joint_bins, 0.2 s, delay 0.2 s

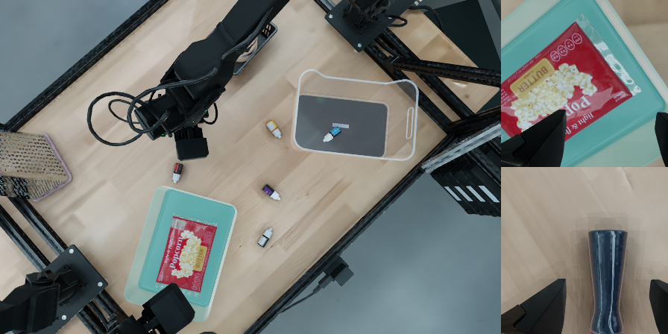R joints -5 128 95 -38 10 24, 90 30 39, 21 29 -93, 84 -55 2, 39. L joints -46 78 67 -74 0 50, -171 294 173, -7 -5 -100, 11 99 -6, 41. Camera -127 25 699, 6 -6 -100, -68 -73 1

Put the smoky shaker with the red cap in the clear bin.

127 132 129 131 128 127 128 128 128 128 128 128 128 133
